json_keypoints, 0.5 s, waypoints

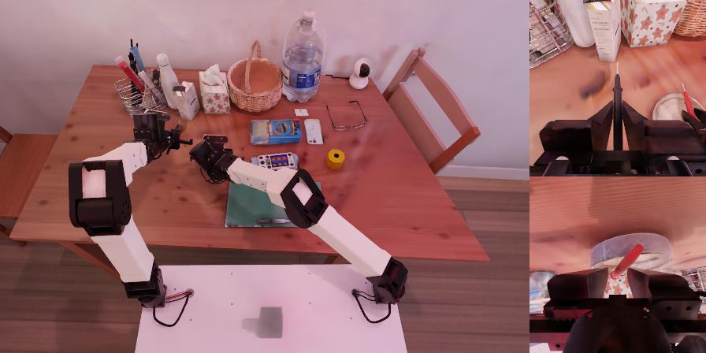R 466 168 28, 79 9 -61, -2 99 12, 24. L 476 301 110, 74 -13 -66, -17 -99 0, 11. Camera -165 32 923, 51 -2 -86, -1 -100 2
{"right": {"points": [371.9, 157.0, 101.7, 466.8, 145.8, 25.8, 465.9, 189.7, 31.0]}, "left": {"points": [386.8, 316.0, 188.9, 473.0, 285.3, 109.7, 478.2, 316.1, 109.6]}}

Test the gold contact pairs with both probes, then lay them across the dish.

{"right": {"points": [371.5, 157.0, 101.6, 466.3, 149.5, 26.1, 465.5, 185.8, 30.4]}, "left": {"points": [386.8, 315.9, 188.7, 473.9, 290.8, 109.5, 477.2, 310.5, 109.4]}}
